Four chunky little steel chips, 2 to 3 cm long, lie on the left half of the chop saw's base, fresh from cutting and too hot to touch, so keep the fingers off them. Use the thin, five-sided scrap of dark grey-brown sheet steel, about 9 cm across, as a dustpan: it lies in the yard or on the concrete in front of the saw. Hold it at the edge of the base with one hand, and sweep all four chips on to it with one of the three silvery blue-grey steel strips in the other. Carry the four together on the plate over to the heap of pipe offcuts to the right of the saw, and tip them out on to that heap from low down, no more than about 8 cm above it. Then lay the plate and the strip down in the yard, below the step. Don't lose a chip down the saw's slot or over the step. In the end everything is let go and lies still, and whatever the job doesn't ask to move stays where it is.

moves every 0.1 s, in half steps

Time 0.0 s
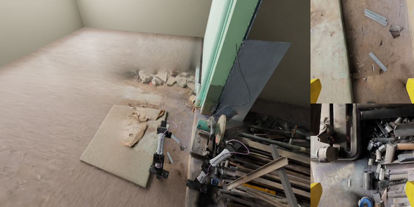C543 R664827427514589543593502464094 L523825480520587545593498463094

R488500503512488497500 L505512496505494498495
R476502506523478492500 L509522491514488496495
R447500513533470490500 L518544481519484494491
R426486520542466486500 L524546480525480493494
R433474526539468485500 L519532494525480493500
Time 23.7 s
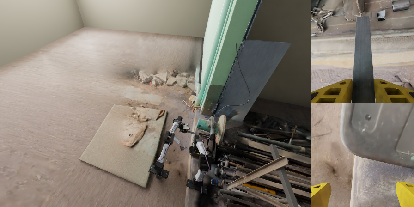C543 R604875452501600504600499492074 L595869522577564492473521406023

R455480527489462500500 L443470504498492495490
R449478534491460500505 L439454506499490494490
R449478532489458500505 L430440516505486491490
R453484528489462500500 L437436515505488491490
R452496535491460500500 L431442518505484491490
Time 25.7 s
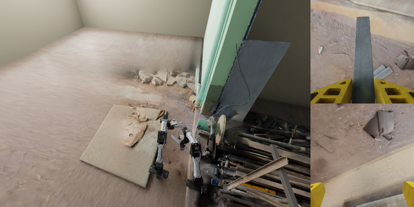C543 R587892488502600500565499576088 L557866536576562518513513402023

R488578543498454501500 L495468494506498499490
R489568538501460502500 L496470495506500499490
R492578536498458501500 L495478498
R494582536498454501500 L496490500
R493572534498460501500
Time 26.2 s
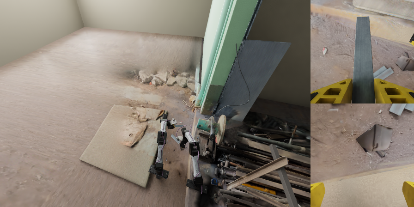C543 R586903495502600501544498590088 L556861535576561521514516402023

R494582531496458502507 L500504500
R496586530496454502507 L502504499
R497574528498460501500 L502504499
R500584524496458502500 L502504499
R501586522496456502500 L502504499
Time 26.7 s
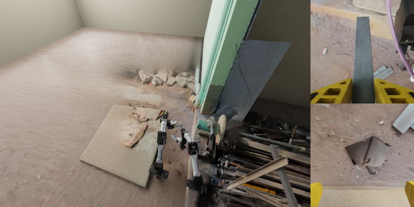C543 R586915501502600502521497598094 L556861535576562521514516402023

R500576520496462502500 L502504499
R500576511495458502500 L503504501
R498568505495458502500 L503502501
R495558504496462502500
R496554500495466502500 L503502501
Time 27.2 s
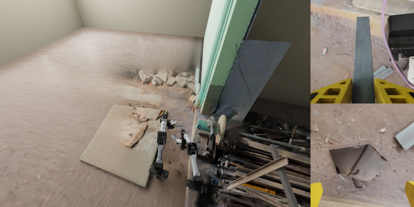C543 R587924505502600503498497600094 L556861535576562521514516402024

R494550496495468502500 L503504501
R495548494495476502500 L501506502
R495548489495484502500 L501506502
R497546488493490503500 L500506500
R495550485493494503500 L500508500
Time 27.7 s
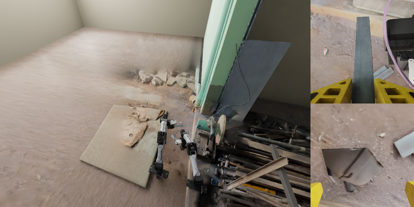C543 R587926507502600505487495599094 L556861535576562521514516402024

R495556480490496502500 L500508500
R496550482490498502500 L500508500
R495550480490498502500 L500508500
R495548480490498502500 L500506500
R494542483493498503500
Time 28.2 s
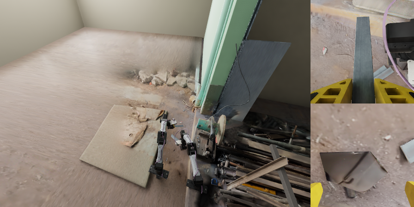C543 R587929507502600504487496599094 L556861536576562521514516402024

R495542485493498503500
R496540482493498503500
R496540477490498502500
R496542476490498502500
R496540476488498503500
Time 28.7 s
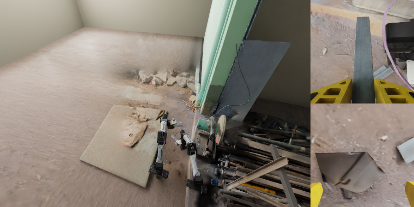C543 R587930507502600505486495599094 L556861536576562521514516402024

R496538476488498503500
R496534477490500502500
R495522485493500503500
R496508491
R496500495
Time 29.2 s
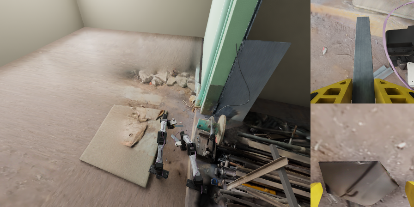C543 R587935505501600502486499599094 L556861536576562521514516402024

R497500497
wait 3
R504500498
R506500499
R508500499
R509500500
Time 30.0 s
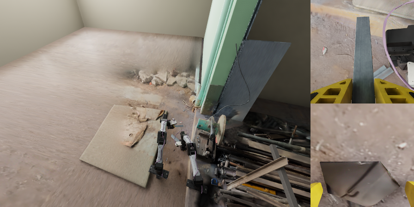C543 R587935504500600501486499599094 L556861536576562521514516402024

R507506497
R504512494497498499500
R501516493
R501514497497498499500
R500518496
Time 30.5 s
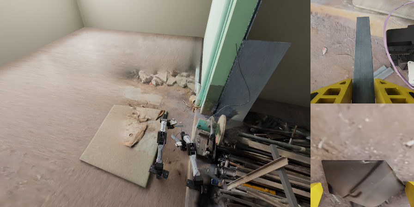C543 R588935503500600500486500599094 L556861536576562521514516402024

R501522493496500500500
R502528490
R501530488495500498500
R501530488
R501528488
R501528488
R501530488
R502528490
R502528490
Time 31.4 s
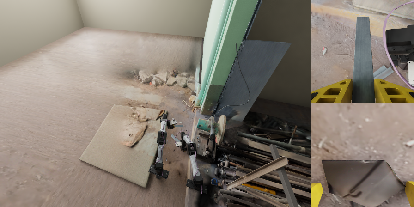C543 R588935503500600499486501599094 L556861536576562521514516402024

R502528490
R502528490
R502528490
R500528491
R502528490
R502528490
R502528490
R500528491
R500528491499500498500
R501528493
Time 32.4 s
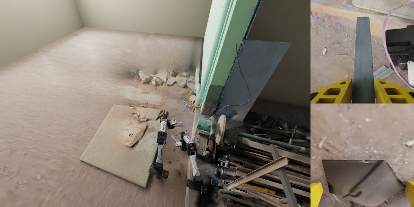C543 R588935503500600499486501599094 L556861536576562521514516402024

R501530493502500499500
R501530493
R500530496504500498500
R500528496
R499528494
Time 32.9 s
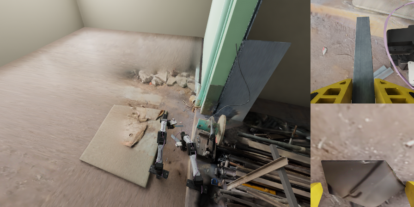C543 R588936503500600500486500599094 L556861536576562521514516402024

R501528493
R501528493
R501528493
R501528493
R499528494
R499528494
R502528495
R501528493
R502528495
R501528493
R499528494
R500528496
R500528496502500499500
R500528496
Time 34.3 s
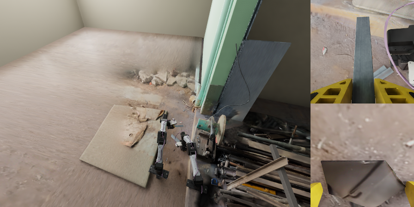C543 R588936503500600501486499599094 L556861536576562521514516402024

R499528494
R500528496502500499476
R501528493499500498476
R501524493499500498485
R500524496502500499485
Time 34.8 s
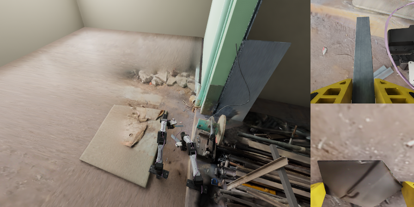C543 R588936503500600501486499599086 L556861536576562521514516402024

R500524496502500499485
R500524496
R500524496
R500524496
R500524496
R501524493
R500524496
R499524494
R500524496
R500524496
R500524496
R500524496
R500524496
R500524496
R500524496
R500524496
R500500496
R501478497
R504470489499516498490
R509460481499532498490
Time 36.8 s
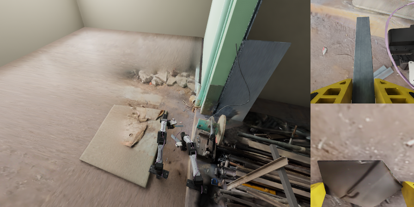C543 R588936503500600502489499599086 L556861536576562520514516402024

R501446458498546501490
R490430443500554500490
R487428457502544499490
R478414475511544500490
R466396493520546500490
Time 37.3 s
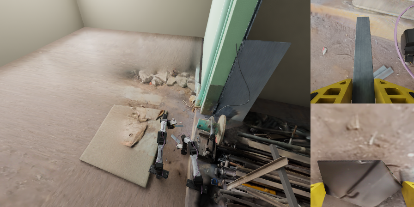C543 R589934487501600491516509598086 L556861536576562520514516402024

R465396500520538500490
R459384505524540500490 L511500495502510499490
R459384501524546500490 L520500491504522498490
R470400496520540500490 L520500491503522497490
R469396494520542500490 L539498485505528496490
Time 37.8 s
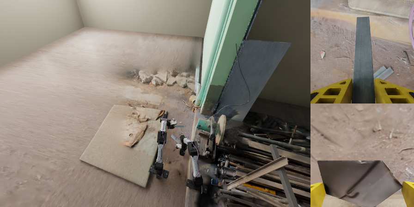C543 R583923480502600493539506592086 L557862535578561516507517402024

R468392488518546501490 L560498468505534496490
R473402488515540500490 L559492471505530496490
R471398489518540501490 L570494466505530496490
R472398482518542501490 L571496463504530494490
R476406476513538501490 L565496469504526494490
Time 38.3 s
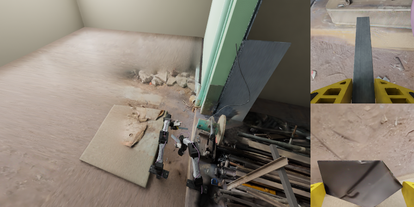C543 R580913473502600494559504580086 L570862530581559503489520403024

R478400475515540500490 L573498467504528494490
R478396475515544500490 L577500465502530495490
R483404472513540501490 L570498471502526495490
R486402469513542501490 L572500465500524496490
R490402463513544501490 L574504460498520496490
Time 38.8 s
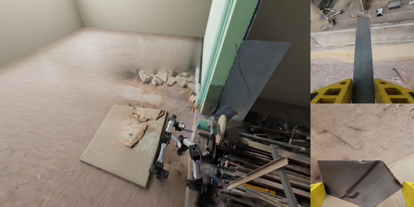C543 R577902466502600494577502564086 L584863524581557491473523407023

R491410465513540501490 L567500468500516496490
R495406460513542501490 L572502470498510496490
R501406458513544501490 L576502474
R504416461513540501490 L568502485
R513416457513542501490 L563508485
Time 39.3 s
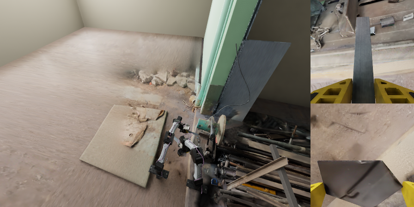C543 R578892457502600495590501544086 L598864517581556484466524409023

R522418451513546501490 L557508490
R521428460512538501490 L539506498501494502490
R536432462513542501490 L529502502503492501490
R552438464513546501490 L520504506503492503490
R547450468513540501490 L513502509502492504490
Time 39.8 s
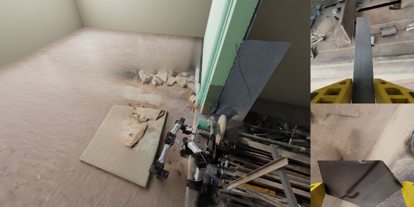C543 R584885448501600494598500520086 L605867514582555483466522408024

R555454471513542501490 L509490511505494502490
R562460477513544501490 L507490510505494502490
R554466482513536501490 L505490511505494502490
R561472485514538498490 L504490509506496504490
R559476491514536498490 L504492509506496504490
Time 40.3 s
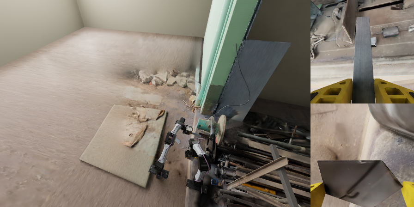C543 R596883442500600493600499496086 L606867515582555484467522408024

R555478495516534497490 L503490507505496502490
R553480507518532496490 L502490505
R543480512519526498490 L502490504
R539480518520524495490 L500490504
R534480517520522495490 L501490502
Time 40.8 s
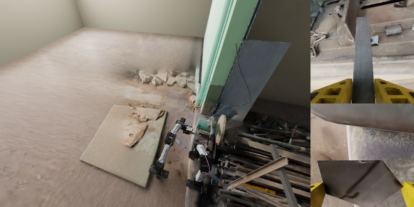C543 R605885440499600493597499477086 L606867515581557486468522408024

R528480518518518496490 L500490500
R524480515518516496490 L500490500
R522482519518512496490 L500490500
R520482520517510494490 L500490500
R520484524515510495490 L499490498
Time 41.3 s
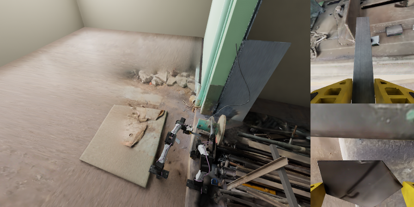C543 R609885440499600494595499470086 L606867516581557486468523408024

R517484523515510495490 L500490500
R514482522515508495490 L499492498
R510480522515506495490 L499492498
R509478520515504495490 L500492500
R508478518515504495490 L500494500
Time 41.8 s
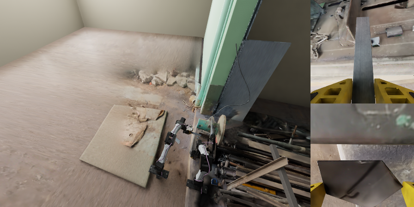C543 R610886441499600494594499467086 L606866516582556486468524408024

R506478519515504495490
R506480517514502496490
R506480513512502497490
R504484509509500496490
R503490507
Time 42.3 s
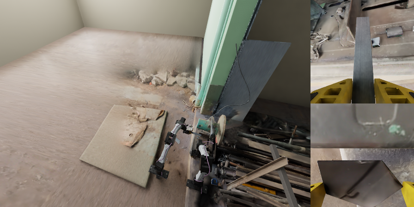C543 R610884443500600500594500466086 L606866516582556487468524408024

R502496504
hold
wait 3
R503502507 L502512505
R506504513 L506520513
R505504515 L508536518497502499490
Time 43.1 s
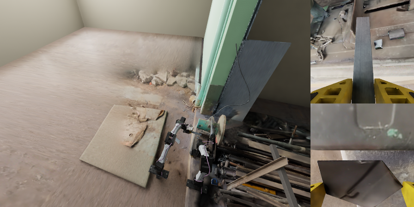C543 R611883444500600502594500466086 L607863517583555488469527409024

R505506515 L506560519494504501490
R504510509 L503590512488506503490
R504510505 L502606504486506504490
R503510501 L498602496486506504490
R503510501 L497606499490504507490
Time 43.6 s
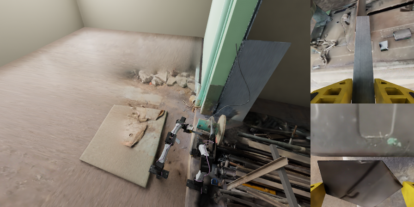C543 R611882446500600503594501466086 L609865518584552486467530410023

R503510501 L495612498488502508490
R503510501 L495616498487502510490
R503508501 L492614497486500513490
R502504499 L490606498488500512490
L488586492490500511490
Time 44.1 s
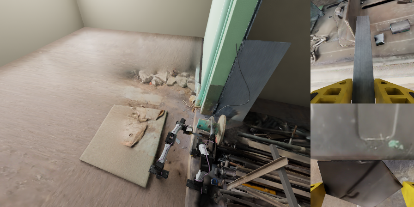C543 R611884446500600501594500466086 L609872518584552483465526410024

L488570488492500510490
L487564475491498513490
L488556464489498514490
R501500502 L488540455487496515490
L486534445484496518490
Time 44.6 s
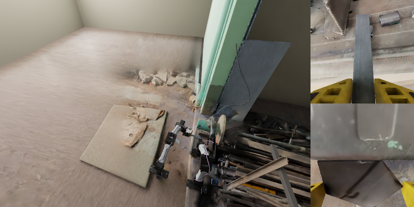C543 R611884446500600501594500466086 L607877513582554480465520409023

L489536437482496519490
R501502502 L490534434481496517490
L489532437485496516490
R502500504 L487530438489496514490
R502500504 L485524443492496510490
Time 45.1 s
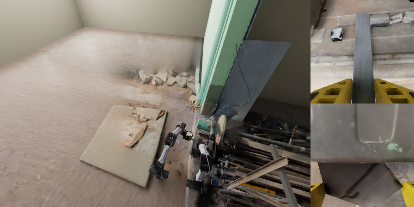C543 R611884446500600501594500466086 L605879500578557475464509407023

R502498504 L482516445497496508490
R502500504 L478516446499496507490
R502500504 L478516446499498507490
R502500504 L479516448499498507490
R502500504 L480516450499498507490
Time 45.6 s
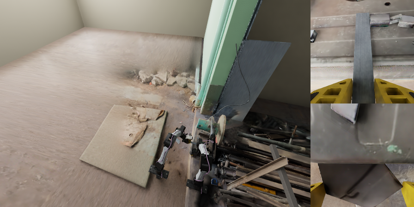C543 R612884446500600500594500466086 L602879489577558475465507407023

R502500504 L484518465501498506490
R500500504 L485518467501498506490
L486520469500498504490
L484520464498498505490
L488518473498498505490
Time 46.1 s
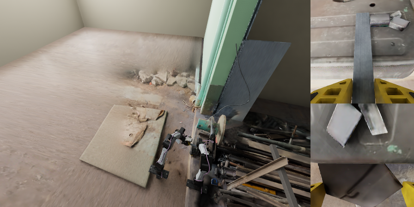C543 R612884446500600500594500466086 L599879483577559475464507407023

L489518476498498505490
L490520478499498507490
L487520477499498507490
L488520474499498507490
L487520475498498505490
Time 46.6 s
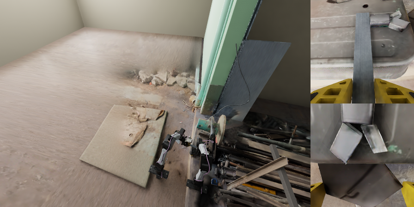C543 R612884446500600500594500466086 L598879480577560476465507407023

L487520475498498505490
L490520483498498505490
L492520488498498505490
L494520492498498505490
L494520492498498505490
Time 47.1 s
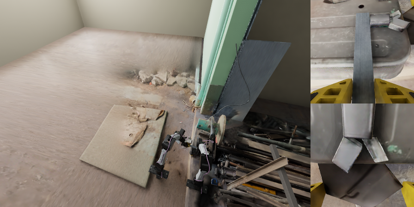C543 R612884446500600500594500466086 L597879478577560476465507407023

L494520492498498505490
L494518492498498505490
L495518494498500505490
L495518494496500506490
L495516494496500506490
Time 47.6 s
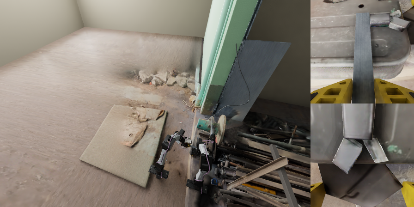C543 R612884446500600500594500466086 L597879478577559476465508406023

L495516494496500506490
L496516495496500506490
L496516495496500506490
L496516495496500506490
L496514495498500505490
L497514497
L497514497
L497514497
L497512497
L497512497
L497512497
L497510497
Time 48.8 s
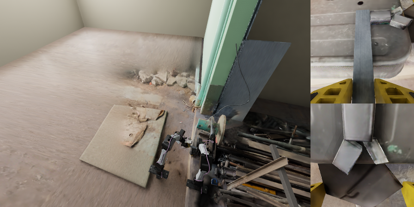C543 R612884446500600500594500466086 L597880478576561477465507406023

L497506499
hold
hold
hold
hold
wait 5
